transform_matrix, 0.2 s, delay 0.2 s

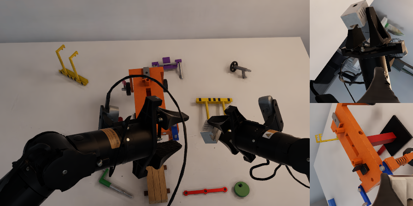R 314 -128 230, 59 53 -61, -44 -41 -79, 36. L 242 -21 360, 40 -78 -47, 57 -19 80, 51. Camera 15 26 813, 54 -2 -84, -3 -100 0
right matrix: 0.671 -0.445 0.594 0.314 -0.742 -0.413 0.529 -0.128 0.010 -0.795 -0.607 0.230; gripper: 0.036
left matrix: 0.719 0.567 0.403 0.242 0.591 -0.193 -0.783 -0.021 -0.366 0.801 -0.474 0.360; gripper: 0.051

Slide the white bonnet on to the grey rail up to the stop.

right matrix: 0.586 -0.496 0.641 0.294 -0.782 -0.139 0.608 -0.101 -0.212 -0.857 -0.469 0.277; gripper: 0.000
left matrix: 0.723 0.562 0.402 0.243 0.591 -0.200 -0.781 -0.023 -0.359 0.802 -0.477 0.358; gripper: 0.052
